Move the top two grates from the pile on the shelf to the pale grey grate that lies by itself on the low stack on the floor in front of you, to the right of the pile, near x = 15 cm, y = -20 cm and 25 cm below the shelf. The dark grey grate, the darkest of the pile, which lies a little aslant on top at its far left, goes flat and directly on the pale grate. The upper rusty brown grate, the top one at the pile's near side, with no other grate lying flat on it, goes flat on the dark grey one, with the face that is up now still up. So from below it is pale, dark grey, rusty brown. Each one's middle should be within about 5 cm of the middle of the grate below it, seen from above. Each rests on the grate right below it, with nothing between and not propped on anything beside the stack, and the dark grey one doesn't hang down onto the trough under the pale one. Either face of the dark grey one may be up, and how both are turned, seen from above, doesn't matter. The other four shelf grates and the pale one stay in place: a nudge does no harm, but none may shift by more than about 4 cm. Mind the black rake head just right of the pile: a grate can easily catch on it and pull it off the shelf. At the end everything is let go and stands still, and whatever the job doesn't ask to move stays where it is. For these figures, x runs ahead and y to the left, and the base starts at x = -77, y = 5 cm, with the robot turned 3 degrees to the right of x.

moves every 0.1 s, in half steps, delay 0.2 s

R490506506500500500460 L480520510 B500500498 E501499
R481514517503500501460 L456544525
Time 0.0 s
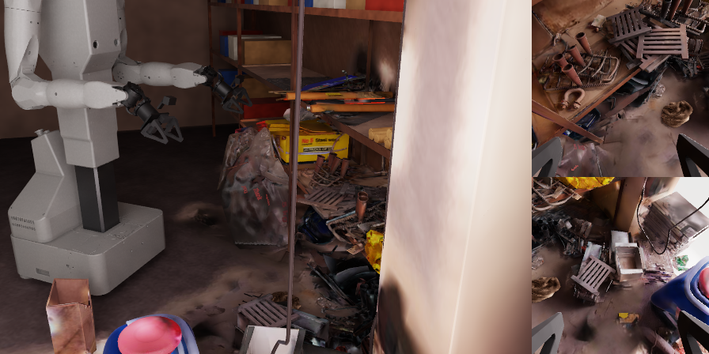C520 R426610630569561461463484408089e288582695 L480612762577560477460517410089e336582814 E500555

R473518520503502501467 L440560533
R476518516503502501488 L451550527
R477518518 L457546527
R478516520 L455544527
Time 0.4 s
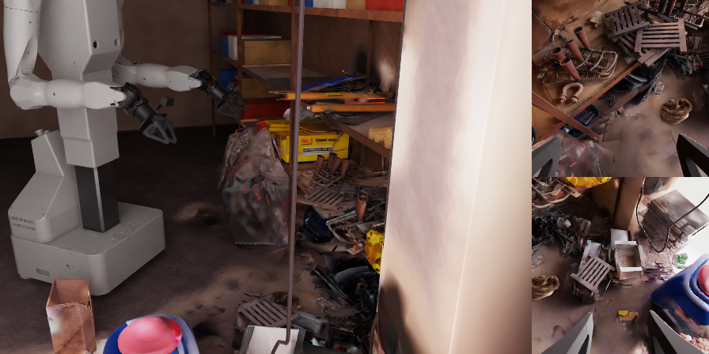C520 R423611631569561461462484409042e286582697 L473618765577559477460517410089e330582817 E500555

R473518520503500501500 L448552532
R477520518 L453548528
R477518518 L454546525
R475516519504502500500 L453546528
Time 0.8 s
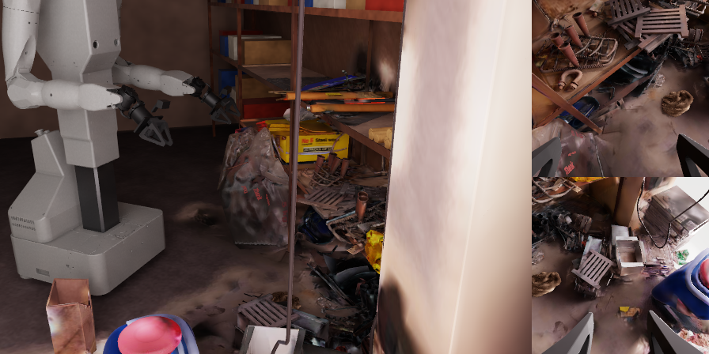C520 R418615634568562461462485409042e282582699 L464627770577560477460517410089e321580820 E500555

R472518522 L446552531
R478516520 L452546526
R480516519 L452548526
R478516520503502501500 L453548528
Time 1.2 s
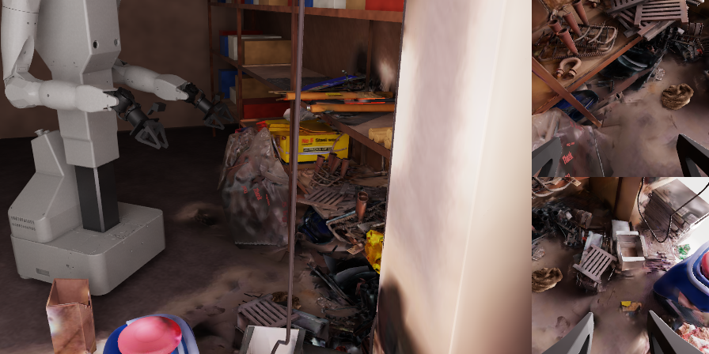C520 R414617636568563462461486409042e279582702 L456634774577560477460517410089e314579823 E500555

R472518522 L447554533
R478516520 L453548528
R477516518504500500500 L452548526
R475516519 L451548529
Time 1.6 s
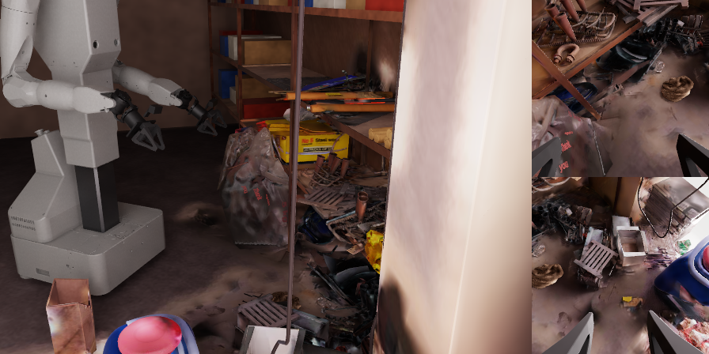C520 R411619638567563461461486409042e276581704 L449641777577559477460517410089e309578825 E500555

R472516520 L444554532
R478518520503502501500 L453546528
R478518520 L451548527
R478516520503502501500 L451548529
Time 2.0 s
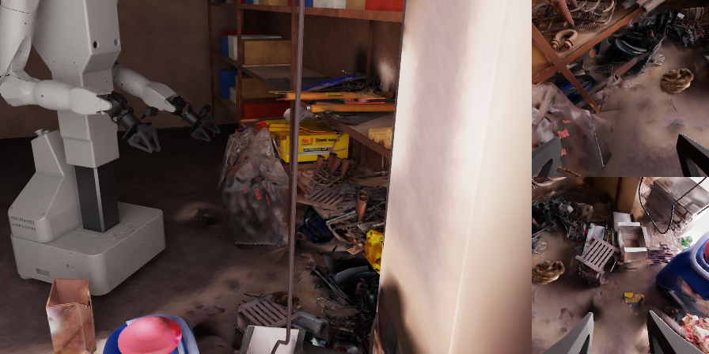C520 R406622640567564462460487409042e272581707 L439650782577560477460517410089e303576827 E500555

R473514520 L447552533
R477516518503500501500 L455544527
R476516516504500500500 L451546529
R475516519 L451546529
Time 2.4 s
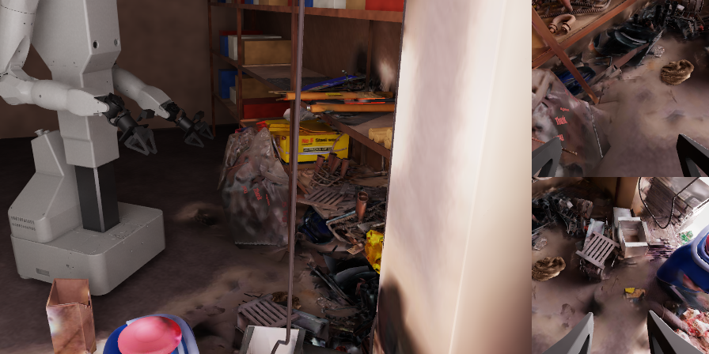C520 R403625643566565462459488409042e269580710 L431658786577560477460517410089e299574828 E500555

R473516520503502501500 L444552532
R478516520 L453544528
R480514519 L451546527502500506500
R477514518503502501500 L451548529
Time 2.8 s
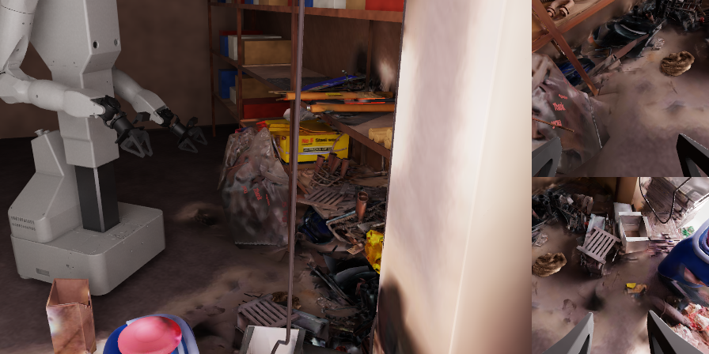C520 R398627645565565462459489410042e265579712 L423666791577560477460517410089e295572830 E500555

R472518520 L446552531
R478516520e475492502 L456542525
R477516518504500500500e474492500 L452544526502498506500
R476514521 L449546530
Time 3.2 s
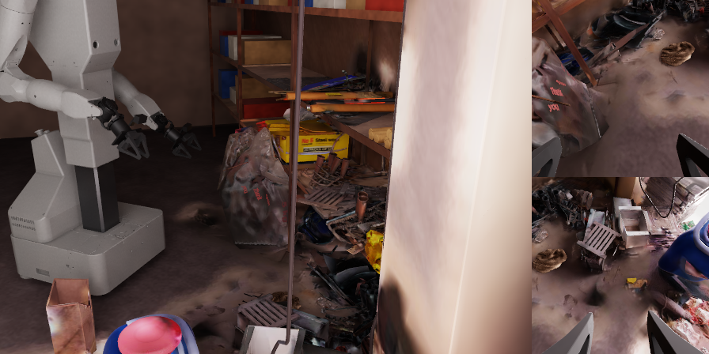C520 R395630647564566461457490410042e262578714 L415674795577560477460517410089e293571830 E500555

R471516519503500501500 L444552532500500506500
R475516517 L455542527500500506500
R478514515 L455540527
R476514516503502501500 L451544529502500504500
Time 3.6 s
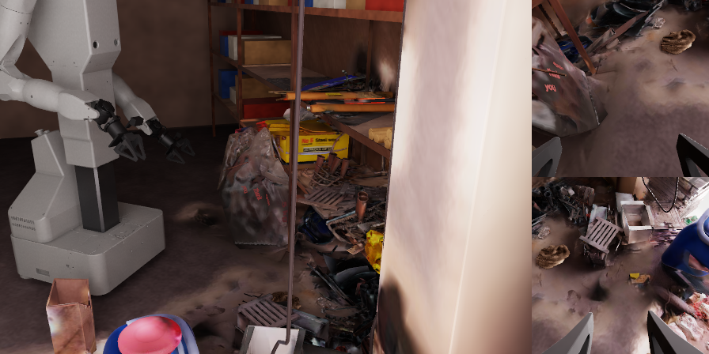C520 R391632650564567463458491410042e259577715 L407682799575562477460515410089e292571830 E500555

R471516519 L446552531502500506500
R476514516 L457542527502498506500
R477514518504502500500 L456540525500500506500
R475514519e476490504 L452544526
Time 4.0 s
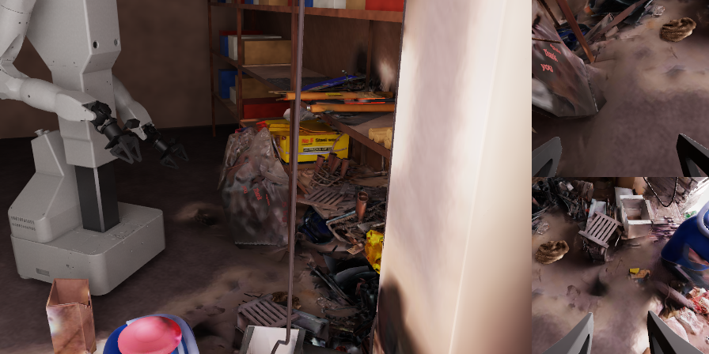C520 R387635651564568463457491410042e256575717 L398690804574563478460515410089e291570830 E500555

R472516522e473488503 L446550531500500506500
R477516518 L457540527503498507500
R476516516503500501500 L460538523
R475516517 L458542524500500504500
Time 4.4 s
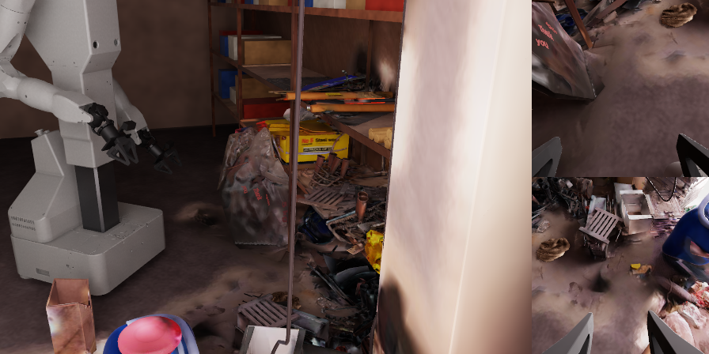C520 R383637654563568463456493411042e252574718 L389698809572566478460514409089e292571830 E500555

R472518520503502501500 L451550527500500506500
R475516519 L460538523500500506500
R477514518503502503500 L460538523500500506500
R475516519e479490502 L454544525500500506500
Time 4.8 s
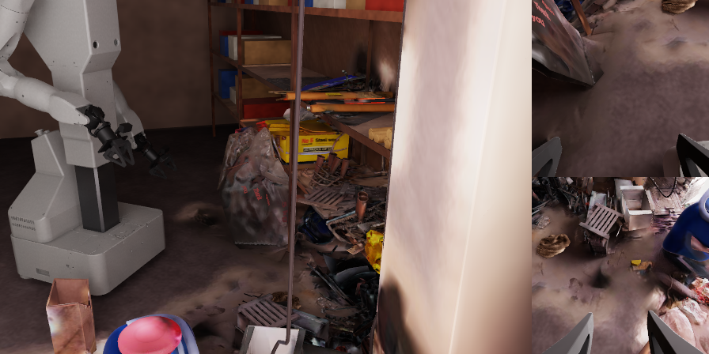C520 R379639655563568463455493411042e250573719 L383704813572566478460514409089e294572829 E500555

R472520522e475488502 L455548527500500506500
R476516521503500501500 L463536522500500506500
R476514516 L462536522500500506500
R475516519504502500500 L454542525500500506500
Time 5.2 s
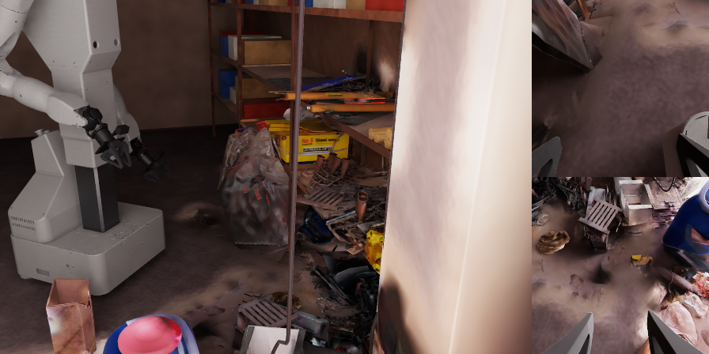C520 R375642658562569463454494411042e247571721 L373713818569569479460512409089e298574827 E500555

R470520521 L451552529501498508500
R475518517 L465538519501500508500
R475518517 L466536516501500508500
R473516520503502503500e480490499 L460540519500500506500
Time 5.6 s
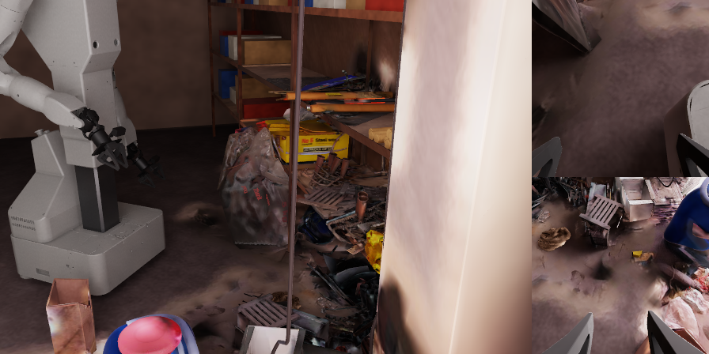C520 R371644660562569463454495412042e244570722 L364721823566572480460511409089e305577824 E500555

R470520521e477488501 L452550526499498509500
R475516519 L466538518499500507500
R476516516503500501500 L466542518499500509500e571536473
R473520518 L455550527501500508500e544546486
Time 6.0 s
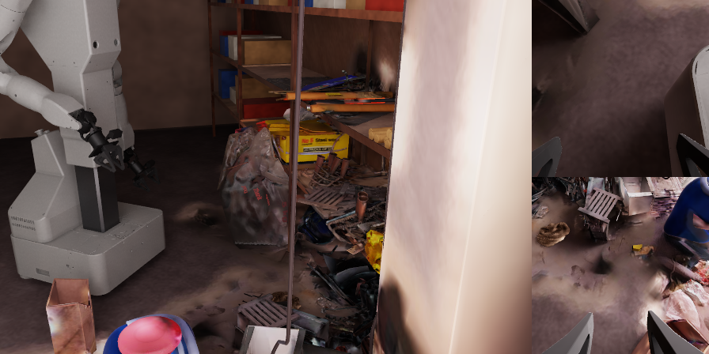C520 R368646662561570463452495412042e241569722 L358727827564574480460510409089e314580820 E500555

R472524520504502500500 L439560532503498512500e518552497
R475524517 L460546519499500509500
R476526516 L455548523499500509500
R475524519 L449552530501498508500
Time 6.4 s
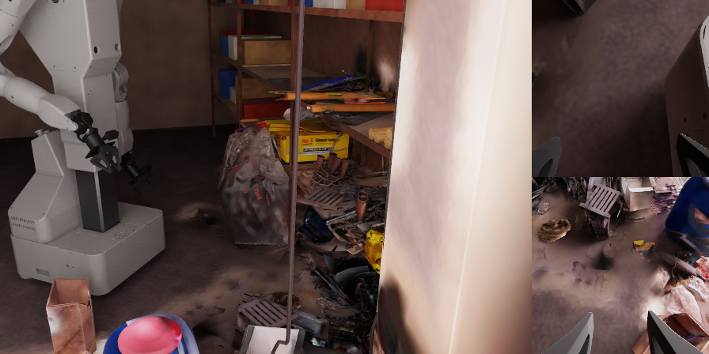C520 R363648665561571464452496412042e236572724 L350736830561577480460508409089e321587818 E500555

R470526521503502501500 L437560535502498510500
R473528518 L448548530502500510500
R475528517505502502500e472526501 L450546531500500511500
R475522517e470528500 L451550533500498511500e475544519
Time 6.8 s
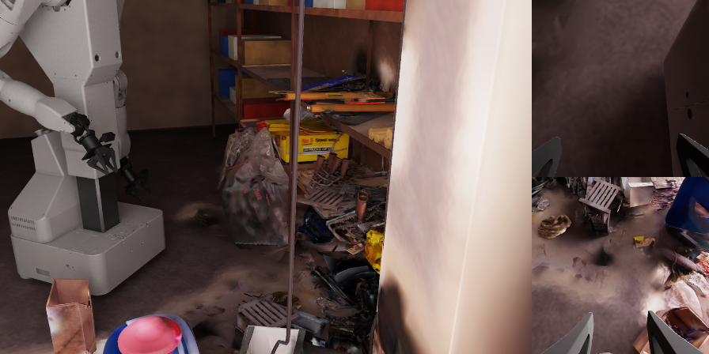C520 R359651667560571464452497413042e232576726 L341744834557580480460506408089e318594820 E500555

R473522518 L444558536502498510500
R476526516 L452546531501500508500
R475528517503502503500 L451548529501500508500
R475524517 L447552533502500510500
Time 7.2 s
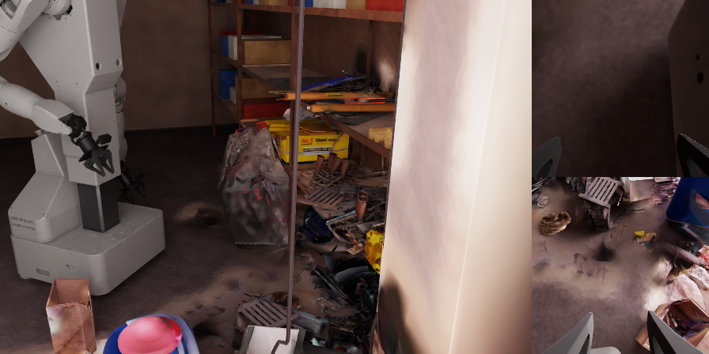C520 R355654669560572465451498413042e227580728 L334751838554582481461504408089e315601822 E500555

R473524520 L441556535500500511500
R475528519 L452546531499500509500
R477526518503502503500 L458542528501500508500
R482518514 L464536523503500507500
